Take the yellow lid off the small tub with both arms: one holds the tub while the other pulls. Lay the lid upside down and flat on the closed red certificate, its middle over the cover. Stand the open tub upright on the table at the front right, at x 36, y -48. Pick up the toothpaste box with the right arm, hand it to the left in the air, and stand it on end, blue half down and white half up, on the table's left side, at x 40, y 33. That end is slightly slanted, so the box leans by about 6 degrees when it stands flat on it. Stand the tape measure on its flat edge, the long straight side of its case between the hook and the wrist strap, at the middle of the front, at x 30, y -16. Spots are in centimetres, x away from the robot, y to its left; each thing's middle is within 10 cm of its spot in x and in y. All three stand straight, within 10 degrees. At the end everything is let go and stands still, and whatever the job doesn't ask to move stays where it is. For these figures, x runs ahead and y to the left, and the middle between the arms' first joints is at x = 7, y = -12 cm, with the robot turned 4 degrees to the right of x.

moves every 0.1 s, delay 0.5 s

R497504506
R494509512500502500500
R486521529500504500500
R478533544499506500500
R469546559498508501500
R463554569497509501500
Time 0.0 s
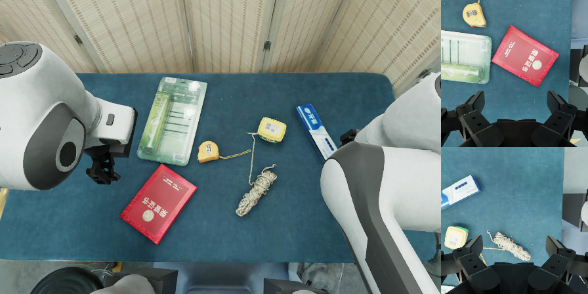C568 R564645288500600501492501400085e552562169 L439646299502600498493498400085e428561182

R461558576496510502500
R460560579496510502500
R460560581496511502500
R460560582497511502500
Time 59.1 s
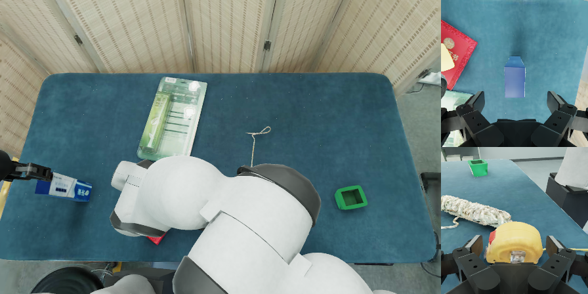C568 R499711279585546475473500404085e507590252 L384654291498600510400498501085e413571170

R495494502
R486488504
R479481505
R473469506
R470460505
R472453503
R475448501496500500500
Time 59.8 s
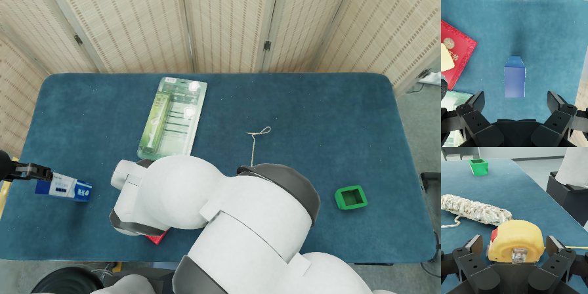C568 R498711280585546476473500404085e507590252 L384654291498600510400498501085e413571170

R483453498495501500500
R489460497495501501500
R495472495495501501500
R499482494495501500500
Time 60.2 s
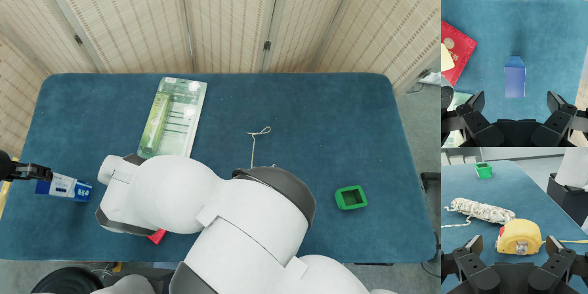C568 R491704283586547478473503404085e506590250 L384654291498600510400498501085e413571170

R501488492495500500500
R502490492495500500500
R502491492495500500500
R502491492495500500500
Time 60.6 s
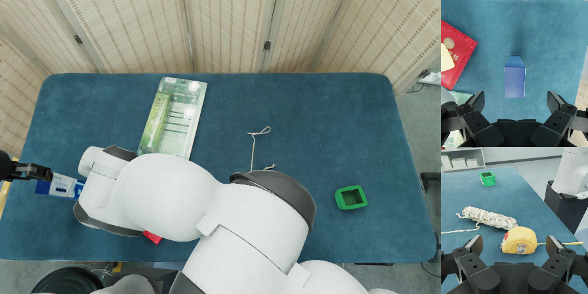C568 R485694285586547478474504404085e505588249 L384654291498600510400498501085e413571170

R501491493496501500500
R501493495
R501495497
R501498499
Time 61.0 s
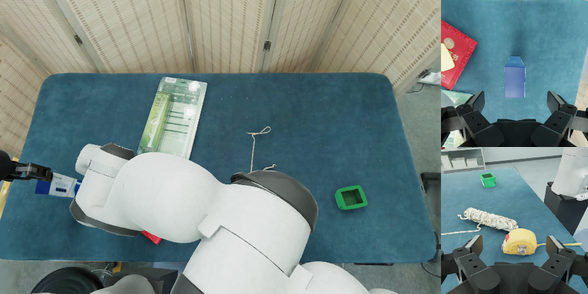C568 R485692285586547478474503404085e506587248 L384654291498600510400498501085e413571170

hold
R502501500
R502502500
R502502500
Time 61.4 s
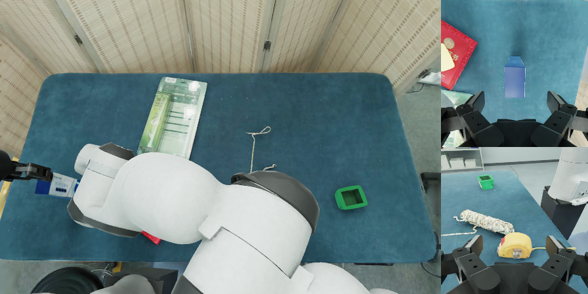C568 R485690283586546476473500404085e506587248 L384654291498600510400498501085e413571170

R502501500
hold
hold
hold
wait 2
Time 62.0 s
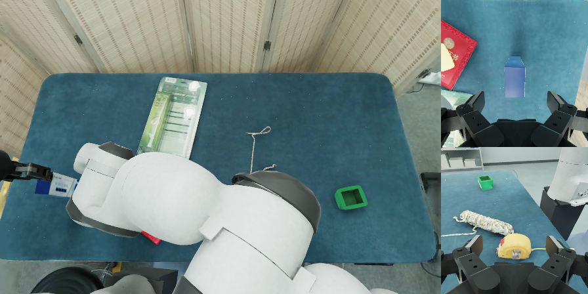C568 R485690283585546476473499404085e506586248 L384654291498600510400498501085e413571170

hold
hold
hold
hold
